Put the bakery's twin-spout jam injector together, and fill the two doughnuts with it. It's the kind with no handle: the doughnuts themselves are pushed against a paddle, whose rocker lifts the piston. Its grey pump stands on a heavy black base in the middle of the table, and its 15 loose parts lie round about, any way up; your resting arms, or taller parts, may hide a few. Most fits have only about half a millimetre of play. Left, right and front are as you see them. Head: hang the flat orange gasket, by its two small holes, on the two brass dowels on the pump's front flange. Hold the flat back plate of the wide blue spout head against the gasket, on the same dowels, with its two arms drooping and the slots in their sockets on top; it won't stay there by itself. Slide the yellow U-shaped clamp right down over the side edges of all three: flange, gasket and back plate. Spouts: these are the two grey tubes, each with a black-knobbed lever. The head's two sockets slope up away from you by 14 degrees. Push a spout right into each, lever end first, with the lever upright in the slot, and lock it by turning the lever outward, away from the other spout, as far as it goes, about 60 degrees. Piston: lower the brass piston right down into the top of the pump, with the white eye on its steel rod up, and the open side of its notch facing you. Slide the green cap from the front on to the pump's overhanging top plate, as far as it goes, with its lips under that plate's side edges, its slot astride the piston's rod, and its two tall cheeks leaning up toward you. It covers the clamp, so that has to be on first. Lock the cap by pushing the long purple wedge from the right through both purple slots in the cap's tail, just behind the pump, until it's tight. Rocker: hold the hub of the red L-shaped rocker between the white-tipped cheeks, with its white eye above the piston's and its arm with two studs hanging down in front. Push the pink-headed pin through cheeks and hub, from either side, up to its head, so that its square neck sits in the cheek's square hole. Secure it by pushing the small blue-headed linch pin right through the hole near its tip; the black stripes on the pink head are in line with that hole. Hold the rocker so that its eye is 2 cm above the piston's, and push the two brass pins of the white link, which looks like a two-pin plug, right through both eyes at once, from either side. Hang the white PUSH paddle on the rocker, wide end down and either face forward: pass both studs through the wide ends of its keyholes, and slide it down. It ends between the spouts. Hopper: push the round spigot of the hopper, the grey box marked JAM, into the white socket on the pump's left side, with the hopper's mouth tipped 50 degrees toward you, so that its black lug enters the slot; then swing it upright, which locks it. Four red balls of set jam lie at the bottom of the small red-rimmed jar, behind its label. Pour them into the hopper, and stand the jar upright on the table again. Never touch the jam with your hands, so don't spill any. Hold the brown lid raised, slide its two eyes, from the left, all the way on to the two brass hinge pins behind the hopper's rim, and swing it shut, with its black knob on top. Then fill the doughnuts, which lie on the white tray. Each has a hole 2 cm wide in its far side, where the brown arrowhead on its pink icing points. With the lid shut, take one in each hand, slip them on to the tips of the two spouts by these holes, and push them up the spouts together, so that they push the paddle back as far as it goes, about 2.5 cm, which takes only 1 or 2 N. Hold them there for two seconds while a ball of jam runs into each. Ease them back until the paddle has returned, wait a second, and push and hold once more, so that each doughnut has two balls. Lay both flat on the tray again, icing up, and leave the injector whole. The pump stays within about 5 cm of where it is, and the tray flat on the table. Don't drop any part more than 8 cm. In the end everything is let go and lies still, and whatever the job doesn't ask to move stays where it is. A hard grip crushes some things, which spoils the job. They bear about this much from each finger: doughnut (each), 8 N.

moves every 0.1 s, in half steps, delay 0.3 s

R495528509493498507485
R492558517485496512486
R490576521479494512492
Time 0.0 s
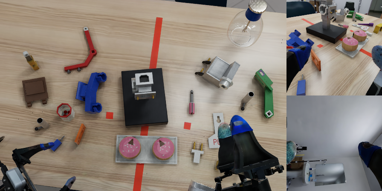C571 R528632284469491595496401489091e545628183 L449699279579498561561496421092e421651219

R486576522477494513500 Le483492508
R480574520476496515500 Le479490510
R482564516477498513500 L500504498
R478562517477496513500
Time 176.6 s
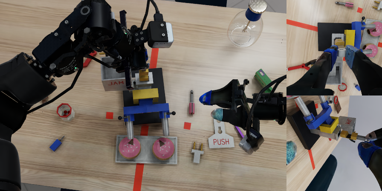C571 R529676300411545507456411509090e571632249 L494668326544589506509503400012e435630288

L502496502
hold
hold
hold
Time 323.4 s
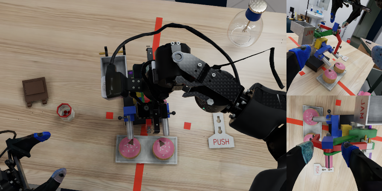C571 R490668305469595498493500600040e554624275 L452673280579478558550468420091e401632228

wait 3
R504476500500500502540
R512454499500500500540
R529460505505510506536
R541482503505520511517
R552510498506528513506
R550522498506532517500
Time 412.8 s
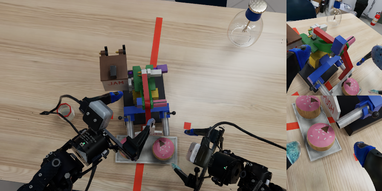C571 R516705287424550541541490590078e570640231 L490675302571517569571482432091e421654226

R488520497488508503500 L455532477500512502500
R488514499 L453528477498512502500
R487514506 L446520468500518498500
R481516508 L430532466498518502500
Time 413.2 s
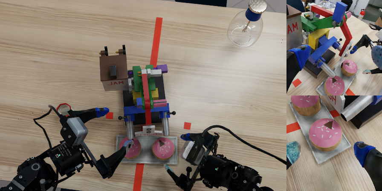C571 R513711287427554542550501587078e567643231 L481683295580514558559480422091e413647225

R485510508 L451524477498512502500
R492506503 L451518477498510502500e467466530
R496504498 L442510470498516500500e462458539
R494506499 L432520466496520504500
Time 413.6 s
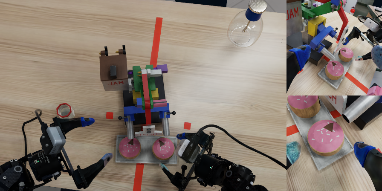C571 R511713288427554542551503586078e565646232 L471687289587512548550479416091e407642227

R494504499 L448510482500512504500
R494502499 L460508484498510502500
R496502496 L464504482496510500500e483476530
R496502498 L464506486498508502500e484474532
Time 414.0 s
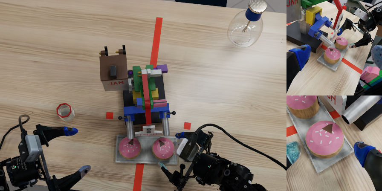C571 R510714289427554542551503586078e564646233 L461688283591511539541477412091e402636232

R496502496 L467502492500508504500
R496502496 L473500495500506504500
R498502496 L479502492
R498502498 L483504492498504500500
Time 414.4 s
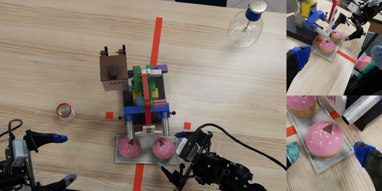C571 R510714289427554542551503586078e564647233 L455689279594511533535474410091e400632236

L485504492e496490521
L485502494500504502500e495488525
L482500498500506502500
L484498504
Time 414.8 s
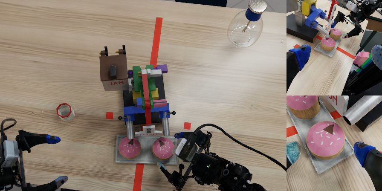C571 R510714288427554542551503586078e564647233 L451689277595511530532474409091e399631237

L494502501
hold
hold
hold
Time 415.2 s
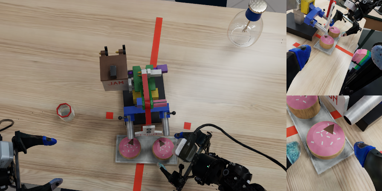C571 R510714288427554542551503586078e564647233 L449689277595512528530474408091e399630240

R494504503
R489506505
R487506508
R491506507
R496506504
R500504504
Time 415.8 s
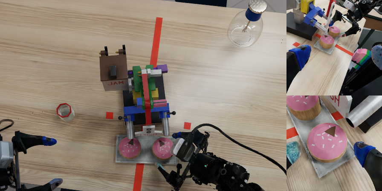C571 R508715289426554541551503586078e563648233 L449689277595512528530474408091e399630240

R502502504502502498495
R500500504502502498495
R498498502502500500495
R498498502502500500495
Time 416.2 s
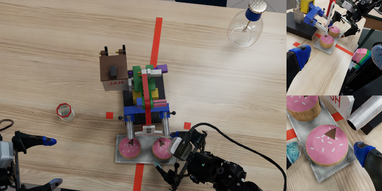C571 R507716289427554541551503586077e562649234 L449689277595512528530474408091e399630240

R498498500500500500495
R498498500500500500495
R498498500500500502495
R500500500500500500495
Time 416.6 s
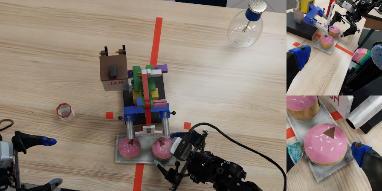C571 R507716290427555542551502586070e562649234 L449689277595512528530474408091e399630240

R502500500500500500495
R500500500500500500495
R502500500500500500495
R502500500500500500495
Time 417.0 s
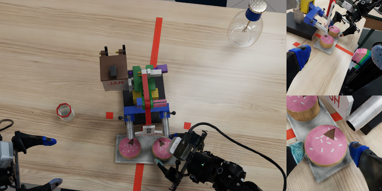C571 R507716290427554542551502586063e562649234 L449689277595512528530474408091e399630240

R502500500500500500495
R500500500500500500495
R502496500500500500508
R504492500
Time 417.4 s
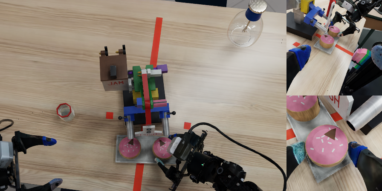C571 R507716290427554542551502586060e562649234 L449689277595512528530474408091e399630240

R500488502
R504488502500502500500
R502492500
R500496500
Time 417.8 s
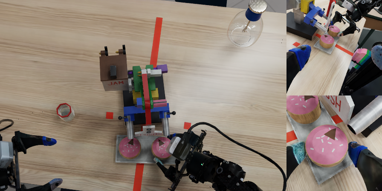C571 R507715290426554541550502586060e562648234 L449689277595512528530474408091e399630240

hold
hold
hold
hold
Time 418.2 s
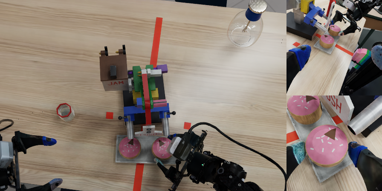C571 R507714289427554541551503586060e563648234 L449689277595512528530474408091e399630240

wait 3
L519522506505500507487
L540544512508500517487
L556552514508500517493
L540524512505500506500
L540524516507498507500
L547538521508500515500e514524515
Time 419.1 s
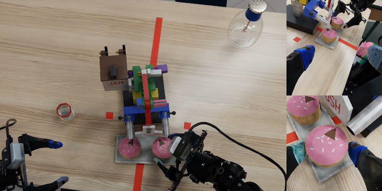C571 R507714289427554542551503586060e563648234 L452696277594521527531479407079e400632240

L561544521506500515500e520532516
L542524515505500507500
L544520517505500507500
L552536516504500518500
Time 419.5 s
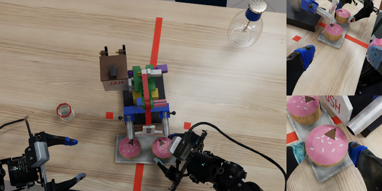C571 R507714289427554542551503586060e563648234 L459703280591529528533487407079e402637241

L565540521506500517500
L546520513505500507500
R505496491500504500500 L546520513505500509500
R508492485 L546532515504500518500
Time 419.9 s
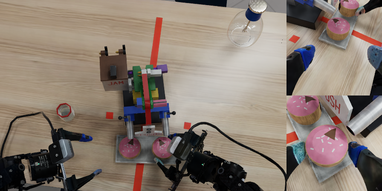C571 R507714289427554542551503586060e563648233 L467710284587539530535494406079e406642242

R508494481500504500500 L556528514504500514500
R505494487 L548518513503500508500
R503492490502514502500 L537514510
R503492494502520502500 L529514509
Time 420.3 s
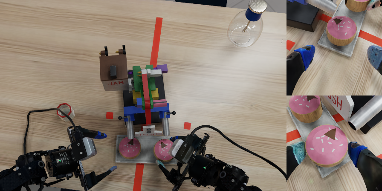C571 R508713288428554543553503585060e564647232 L475716287583547531535501406079e411648243

R501494488500518502500 L523514507
R502488496502522502500 L519508504
R502486500502526502500 L512504503
R498488498502516502500 L506502501
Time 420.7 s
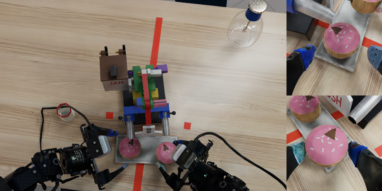C571 R509712286432553551562502579060e565646228 L481719289582548532535502406079e415651244

R498488500502514502500 L504502500
R501486506502518502500 L504502500
R499486506502518502500 L504502500
R496490502502512502500 L504502500
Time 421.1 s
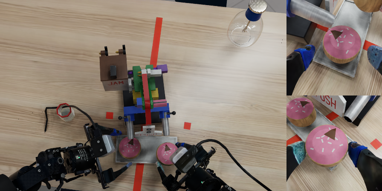C571 R510710285441552562573501569060e565645224 L483720289582548532535502406079e417653245

R496496500
hold
hold
hold
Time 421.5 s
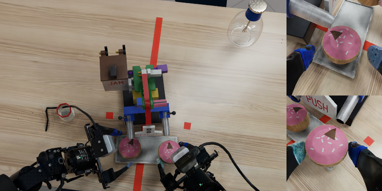C571 R512708286447551568579500561060e565645222 L483720289582548532535502406079e417653245

hold
L504504502
L509508505
L513508505502500502500
L515504504
L510502501
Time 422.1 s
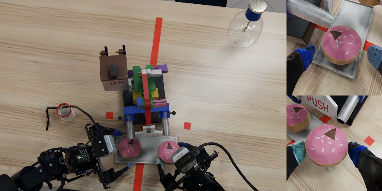C571 R511708286447551568579501561060e565645222 L483721289581549532535502406079e417653245

L504502502
L500502502500500500495
L502500500500500500495
L502498500500500498495
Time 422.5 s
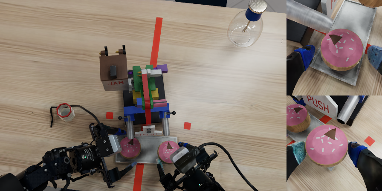C571 R511708286447551568579501561060e565645222 L485722290581549532535503406079e419654246

L502498500500500498495
L502500500500500500495
L500500500500500500495
L500498500500500500495
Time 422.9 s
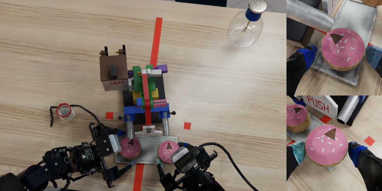C571 R511708286447551568579501561060e565645222 L485722290581549532535504406072e419654246

L500500500500500500495
L500500500500500500495
L500500500500500500495
L500500500500500500495
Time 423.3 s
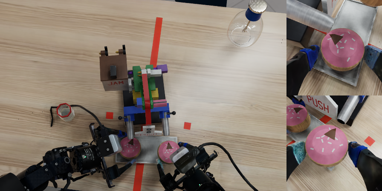C571 R511708286447551568579501561060e565645222 L485722290581549532535504406065e419655246

L500500500500500500495
hold
hold
hold
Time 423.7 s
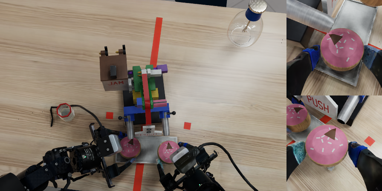C571 R511708286447551568579501561060e565645222 L485722290581549532535504406060e419655246

L498496500500500500508
L498492500
L500488500
L498488500
L498492500
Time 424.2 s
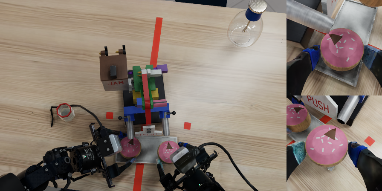C571 R511708286447551568579501561060e565645222 L486722290581549532535504406060e419654246

L496498500
L496500500
hold
hold
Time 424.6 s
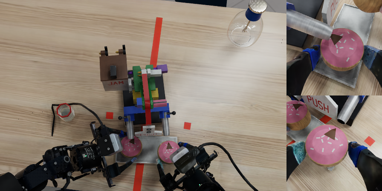C571 R511708286447551568579501561060e565645222 L486720290581549532534504406060e418654246

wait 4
L489492477498494498500
L478482452496490498500
L481492456494496501500
L490492463496486502500
L499484472502472502500
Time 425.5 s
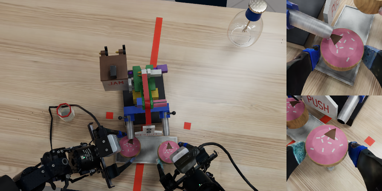C571 R511708286447551568579501561060e565645222 L485718289581548535537504407060e417653244

L514486468502468498500
L519500474500468498500
L525498489502468496500
L526494499504468498500
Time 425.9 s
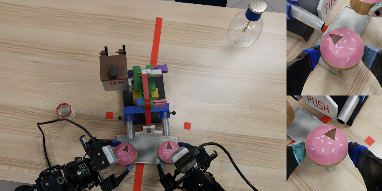C571 R511708286447551568579501561060e565645222 L482715283574548547551506414060e414650236

R498498500 L521494508504474498500
R496498500502500502500 L517492510502484496500
R494498501 L508494513502490500500
R495496507 L503496512
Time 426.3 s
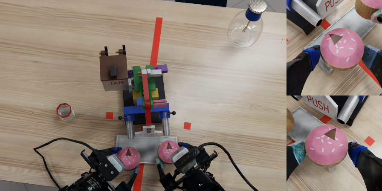C571 R511708286447551568579501561060e564645222 L485715282561547563569507428060e418653229

R499498508 L506494513
R499496510 L502492516
R499496510 L501494512
R499496508 L503494512
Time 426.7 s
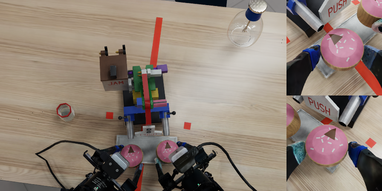C571 R510707286447550569579501561060e564646222 L486714283557547567573507433060e420654228

R499498506 L503496508
R499496506 L503496506
R498498504 L502496504
L502498504
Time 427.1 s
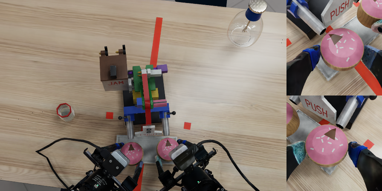C571 R511707288447550569580500561060e564646222 L486714285557547567573507433060e421654228

L502498504
hold
hold
hold
hold
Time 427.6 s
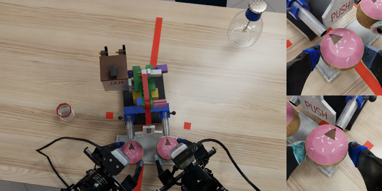C571 R510707288447550569579500561060e564646223 L486713285557547567573507433060e421654229

R502498504 L498500502
R505498507498500498500 L498498504
R505496511 L499498508
R499494512 L499496508500502498500
R497494512 L497496510
R497496510 L497496512
